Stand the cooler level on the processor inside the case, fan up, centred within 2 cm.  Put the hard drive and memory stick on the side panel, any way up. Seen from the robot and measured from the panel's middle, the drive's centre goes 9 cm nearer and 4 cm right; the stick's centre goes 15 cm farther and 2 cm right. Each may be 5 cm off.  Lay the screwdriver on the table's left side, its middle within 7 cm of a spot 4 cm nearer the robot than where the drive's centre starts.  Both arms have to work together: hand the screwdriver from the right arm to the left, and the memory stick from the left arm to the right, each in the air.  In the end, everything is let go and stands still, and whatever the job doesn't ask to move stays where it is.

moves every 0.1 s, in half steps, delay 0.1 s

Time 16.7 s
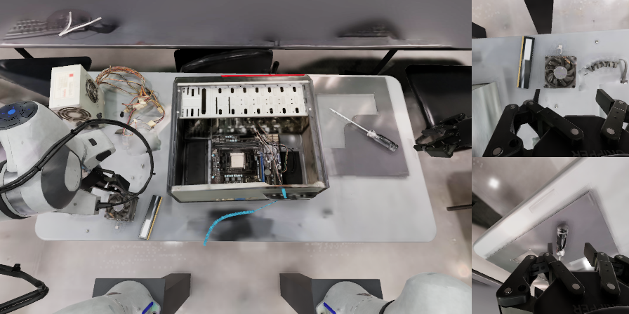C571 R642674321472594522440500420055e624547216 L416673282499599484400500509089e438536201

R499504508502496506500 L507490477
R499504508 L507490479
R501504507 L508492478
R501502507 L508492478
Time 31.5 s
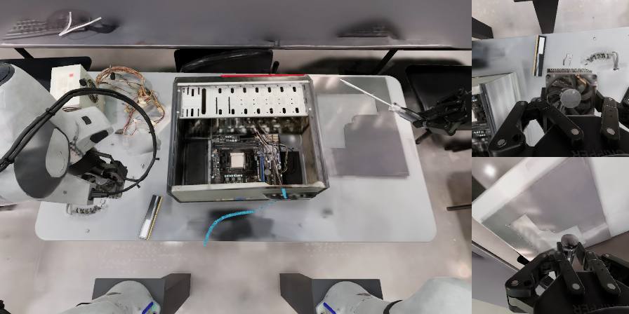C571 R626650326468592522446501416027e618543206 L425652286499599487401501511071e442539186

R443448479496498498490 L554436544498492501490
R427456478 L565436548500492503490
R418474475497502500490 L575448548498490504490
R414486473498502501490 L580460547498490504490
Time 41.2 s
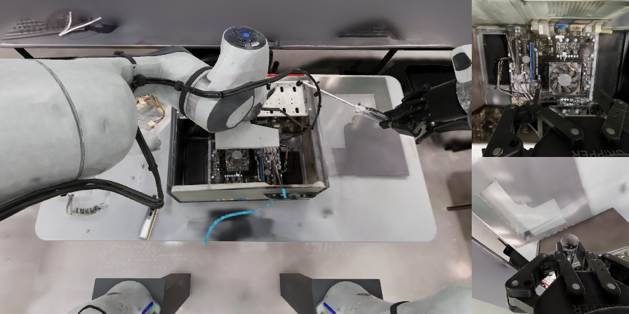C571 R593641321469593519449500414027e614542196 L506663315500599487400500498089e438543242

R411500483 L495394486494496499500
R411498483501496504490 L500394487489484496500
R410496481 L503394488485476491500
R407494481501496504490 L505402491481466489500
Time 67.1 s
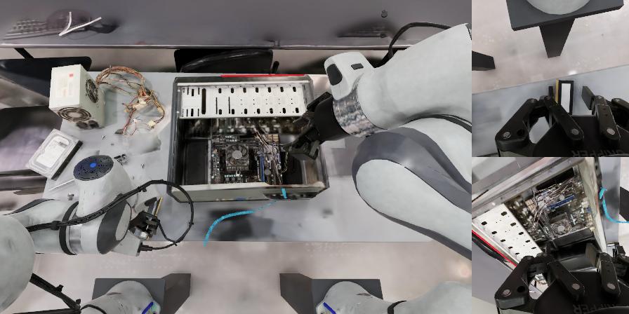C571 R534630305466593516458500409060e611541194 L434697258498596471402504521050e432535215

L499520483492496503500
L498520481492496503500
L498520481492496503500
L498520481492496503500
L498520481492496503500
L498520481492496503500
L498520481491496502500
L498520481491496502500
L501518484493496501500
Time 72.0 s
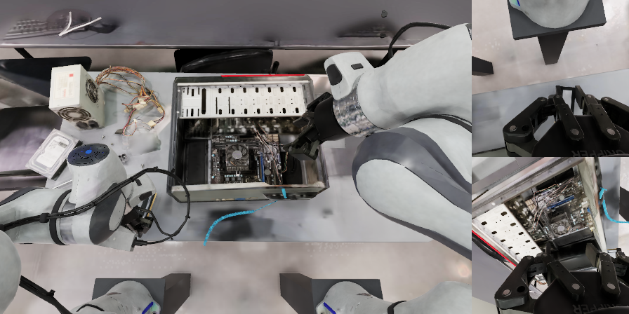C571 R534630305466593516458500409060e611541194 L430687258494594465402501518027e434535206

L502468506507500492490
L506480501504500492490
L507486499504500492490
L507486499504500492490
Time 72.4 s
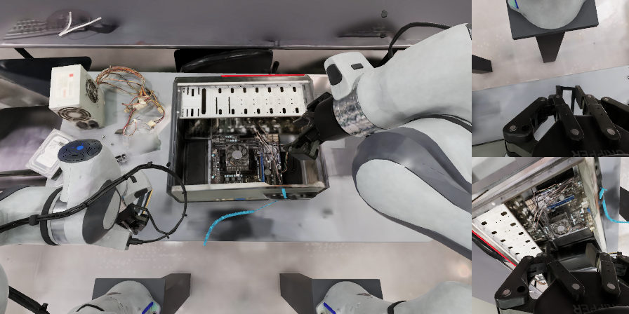C571 R534630305466593516458500409060e611541194 L430685259494594467402500518027e435535200

L507486499504500492490
L507486499504500492490
L507486499504500492490
L504486499504500495490
L503488498
L503490498
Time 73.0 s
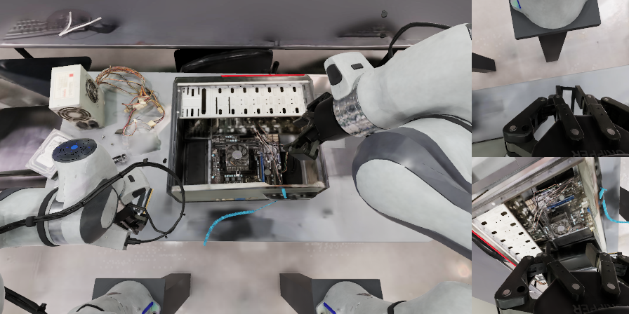C571 R534630305466593516458500409060e611541194 L430684259497594467402503518027e435536199

L503494498
L503496498
L504498499
L504498499
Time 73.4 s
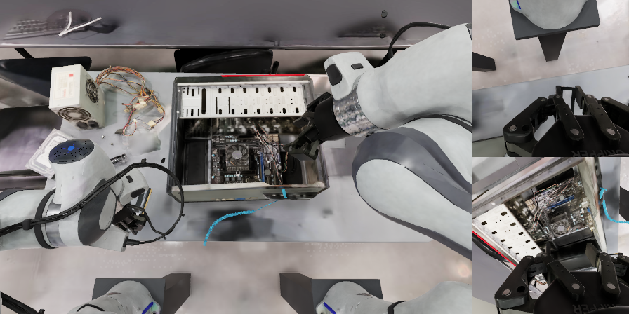C571 R534630305466593516458500409060e611541194 L430684259497595468402503518027e435536197

L504498499
L504498499
L504498499
L504498499
L504498499
L504498499
L504498499
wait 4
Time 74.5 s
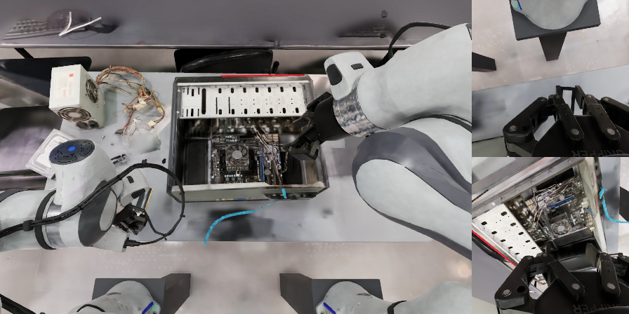C571 R534630305466593516458500409060e611541194 L431683259497595468402503519027e435536196

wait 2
R492498503500496500500 L494480515502506499490
R488496507500494503500 L489458531500512497490
R481496512501490504500 L484436548503518498490
R478496517501486504500 L479420562503522498490
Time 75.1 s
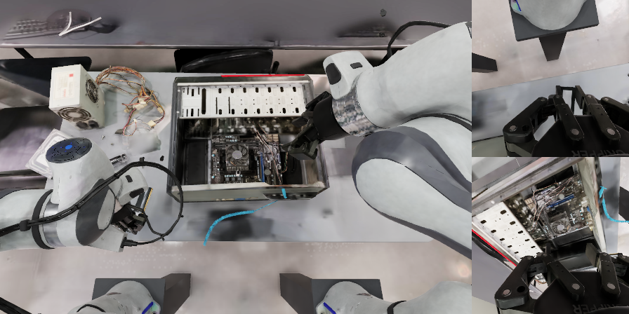C571 R533629306465592516460500409060e612541195 L431680260498595468403505522027e435536193

R473496521501484504500 L474416568504524499490
R470498523501482504500 L469416567504526502490
R468498525499482506500 L467418566504526502490
R468498525499482506500 L465420565502524503490
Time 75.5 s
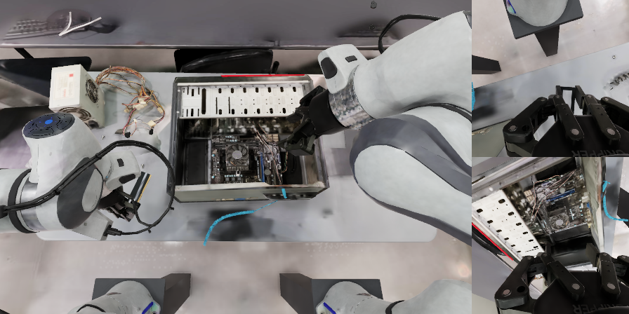C571 R529628308461591513467500406060e611540199 L429668269497596472406507533027e435537188

R470498523501484504500 L465420565501524502490
R470498523501484504500 L463420567501524502490
R470496523501484504500 L464420568501526502490
R470496523501482504500 L467422571502526503490
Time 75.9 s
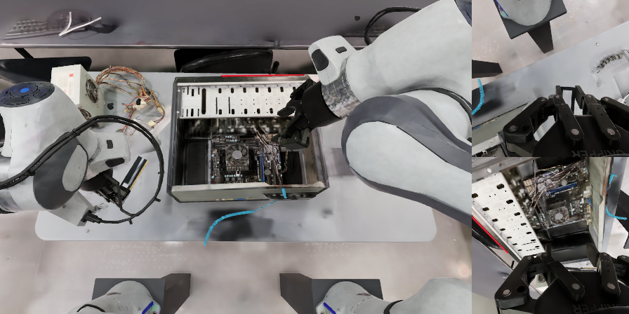C571 R525627310458590511474499403060e610540203 L427656277496597475411508544027e434538187

R470496523501482504500 L476424574502528503490
R470496523501482504500 L486428577504532502490
R468498525501484504500 L504438578503534500490
R470498526501484504500 L518448579503538500490
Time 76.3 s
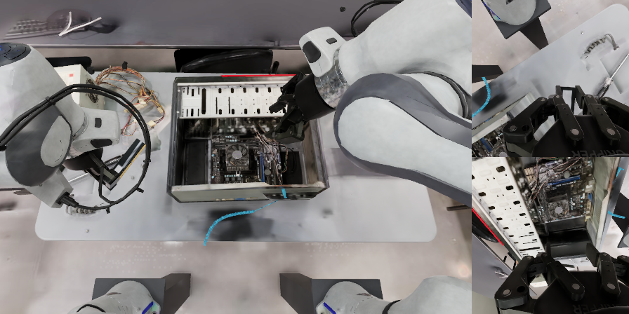C571 R521626313455589508482499402060e608539208 L427645286495598480418508557027e434538187

R470498526501484504500 L537466577501538502490
R471498525501482504500 L552480576500540500490
R471498525501482504500 L563496575498538501490
R470498526501484504500 L570508574498538501490
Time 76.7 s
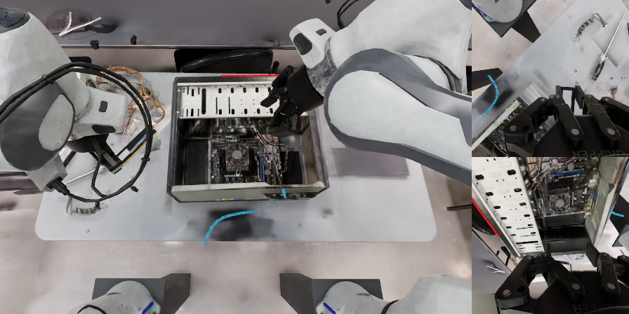C571 R517625315453588504490499400060e604538212 L435638293494599486431506572027e433537188

R468500525501484504500 L576516575497536500490
R468502525501484504500 L580522577499536498490
R468506525501486504500 L584524579500534497490
R470510523502486503500 L587524579500534497490
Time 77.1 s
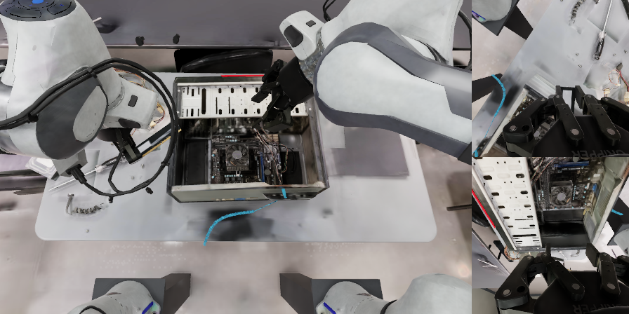C571 R512624318450586500498499400060e600538216 L447637299492599489445505583027e432536192

R472514522501488502500 L590524577499534496490
R470518520501490502500 L593524577501534494490
R472522519501492502500 L593524577501534494490
R475526517501492502500 L594524579501534494490
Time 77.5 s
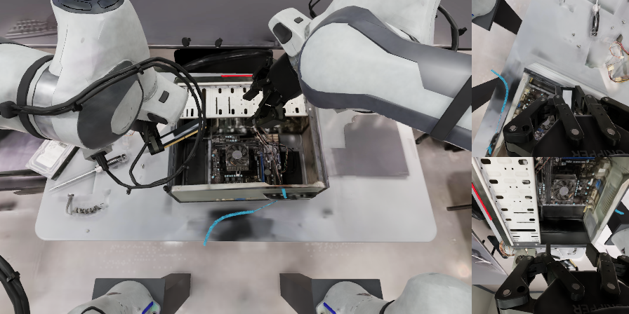C571 R508625319448586498503499400060e595537219 L459637305492599493460503592027e432535199

R478530514 L596526578501534494490
R481530512 L590526577501532494490
R489524511 L569528566499524496490
R490522510 L559528563498522497490
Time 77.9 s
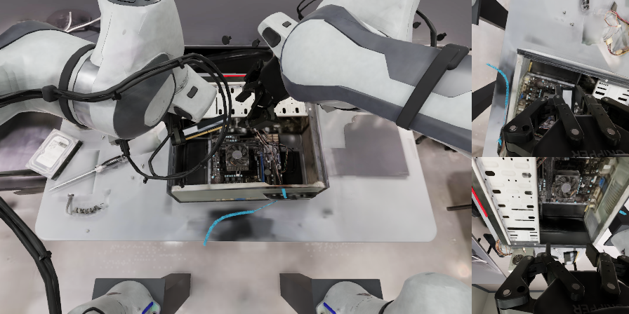C571 R505629320448586496506499400060e590537221 L472636311494600497475501597027e433535205

R493520511 L551528559498520497490
R493520511 L548528559499518498490
R494520512 L546530556499516498490
R494518512 L536530550499512498490
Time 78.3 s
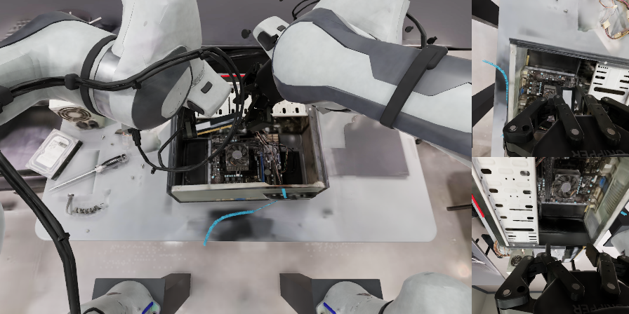C571 R504630319449586495506498400060e587537221 L478636314496600498484501599027e434535209

R494520512 L524530544498508501490
R493522513 L515530542498506501490
R491526515 L509530538
R494524515 L507530538
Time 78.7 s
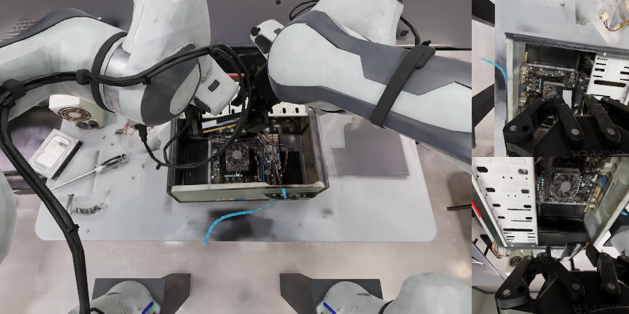C571 R503632319448585495507498400060e585536222 L480636315496600498486501599027e434535211

R494524515 L507530538
R494526515504502499500 L507530538
R494524515 L507530538
R497520515506504501500 L505530532
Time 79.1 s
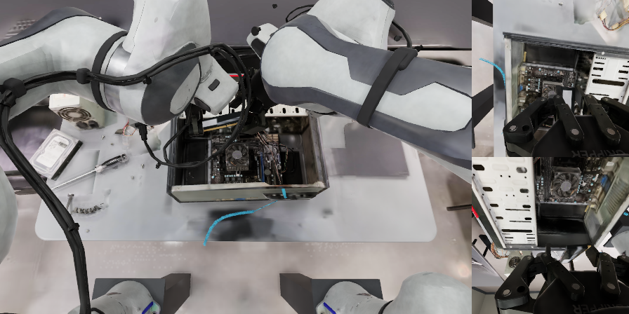C571 R501634319449586494507498400060e583537222 L481636317496600500487500599027e435535212

R498516517506504501500 L504532522
R499512516 L501530512494500502490
R503512513 L498526504
R503512513 L496520501
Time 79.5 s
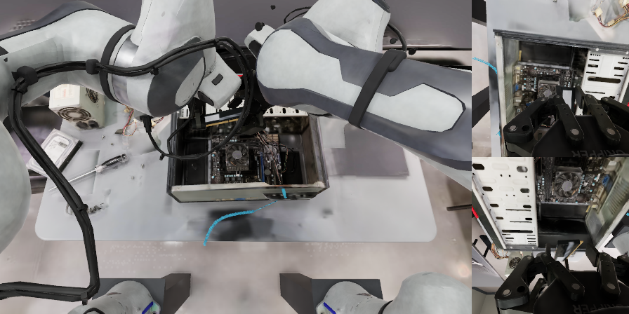C571 R501635319449586495507498400060e582537222 L482637320496600499488500599027e435535216

R503512513 L494518499
R503512513 L493518498
R503512513 L493520498
R503512513 L492520496
R503512510 L492522496
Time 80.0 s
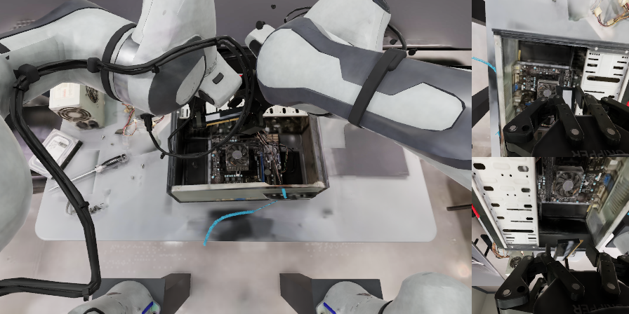C571 R501635320448585496506499400060e582537222 L482637320496600499489500599027e435535216

R504510505 L492522496
R503508500 L492522496
R502504499 L492522496
L492522496
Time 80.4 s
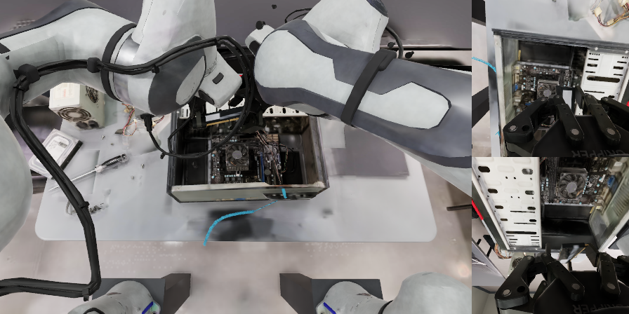C571 R501636321449586497505500400060e580537222 L482637320496600499489500599027e435536217

R502500496 L494520495
R502500496 L495514496
R502500496 L498508497
R502500496 L498502497
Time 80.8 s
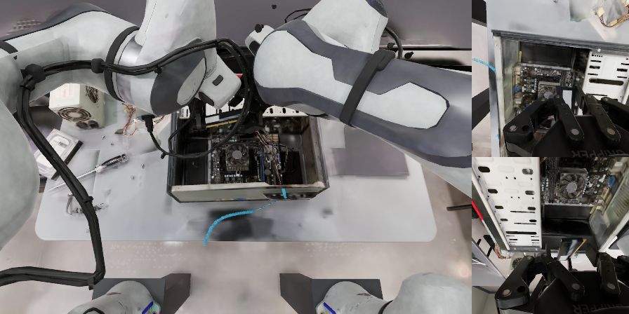C571 R501636321449586497505500400060e580537222 L481640320495600497489502599027e435536218

R502500496
R502500496
R502498496
R502498496
R500498497
R500496497
R500496497
R500496497
R500496497
R500496497500500500460
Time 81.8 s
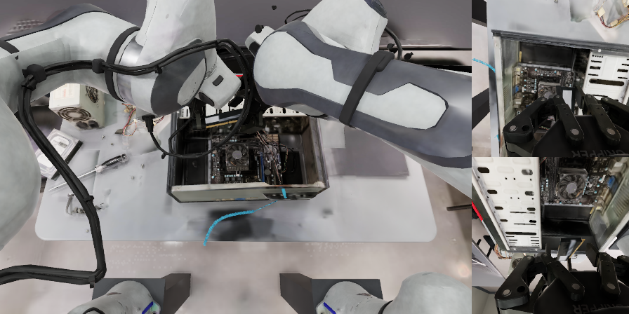C571 R501636321449586497505500400060e580537222 L481640320495600497488502599027e435536218

R500496497500500500460
R500496497500500500460
R500496497500500500460
R499498493498498501472
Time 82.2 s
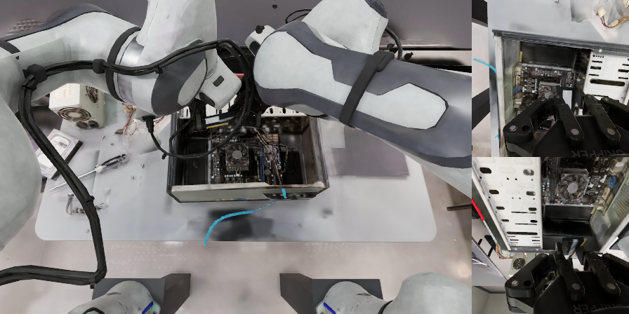C571 R501636322449586498505501400027e580537222 L481640319495600497488502599027e435536218

R499498493498498501474
R499498493498498501474
R499498493498498501474
R499498493
R499498493
R499498493
R499498493
R499498493
R499498493
R499498493
R499498493
R499498493
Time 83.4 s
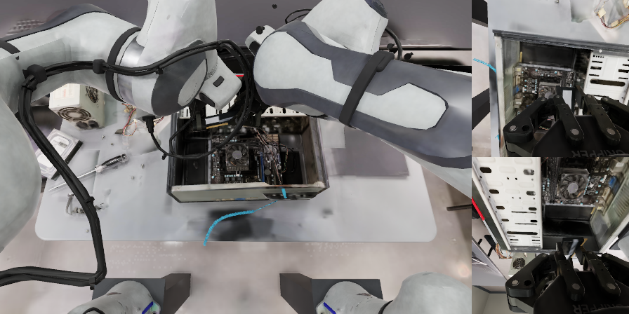C571 R501636321449586498505501400027e580537222 L481640319495600497488502599026e435536218

R501498494
R501498494
R501498494
R501500494
R501500494
R501500494
R501500494
R501500494
R501500494
R501500494 L500500503500500500534
R501500494 L500500503500500500534
R501500494 L500500503500500500534
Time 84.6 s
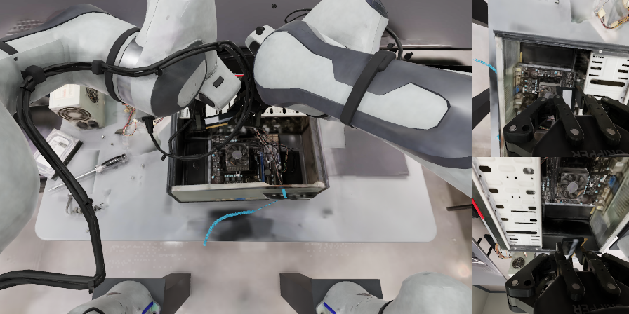C571 R501636321448586497506500400027e581537222 L481640319495600497488502599035e435536217

L501500502500500500525
R503500508 L504502499500500500513
R504498515 L508502497
R502498516 L509502495
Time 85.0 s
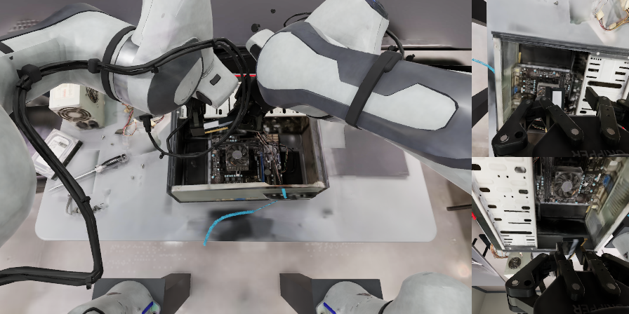C571 R501636319448585495507498400027e582537222 L480640320495600498487501599060e435536217

R502498516 L508502494
R499498516 L508502494
R499498516 L508502494
R499498516 L508502494
R501498514 L508502494
R502498516 L508502494
R523498523 L495482494
R546498530 L482462493
R569498537504504499490 L457454490497494492520
R586500539502506499490 L433452489493488485520
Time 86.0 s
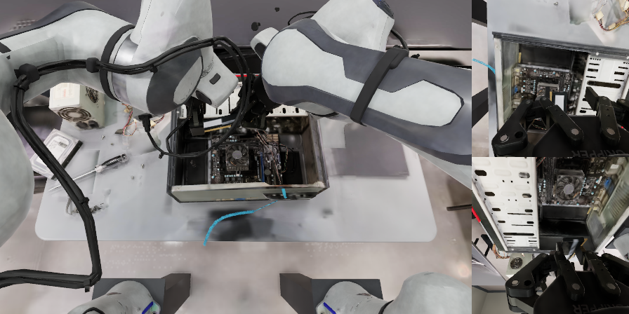C571 R505636321447585496506499400027e583537222 L479637320495600498486501599061e434535216

R595500540502508499490 L415466485490482475520
R595500540503510500490 L407484481488478469508
R593502539503512500490 L405500475489474466500
R592504537503514500490 L410508471489472466500
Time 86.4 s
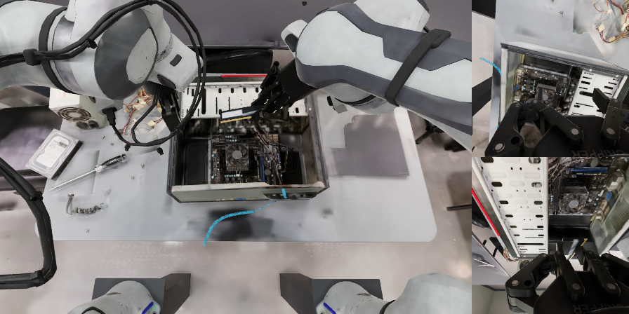C571 R519636327446584500501500400027e586537222 L465633320508600494474508596080e432535211

R591504539503514500490 L414508471489472466500
R592504540503514500490 L418506470487472464500
R590502541503514500490 L420504471489472463500
R589502543501514502490 L419502474489472463500
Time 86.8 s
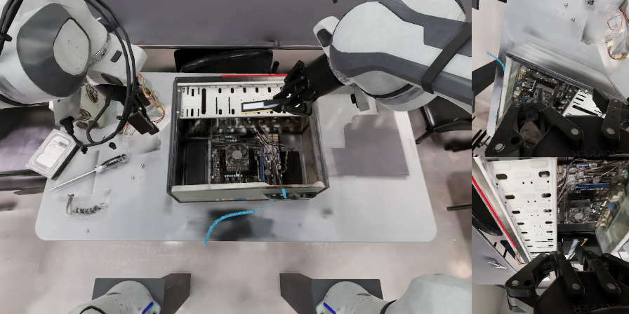C571 R532638332445583504494500400027e589537222 L451634318525596491461518590080e429535209

R587500544501514502490 L419502477492472463500
R585500548502516503490 L422502477492472463500
R587500554503516500490 L422502477492472463500
R588500558502518499490 L423502479491472462500
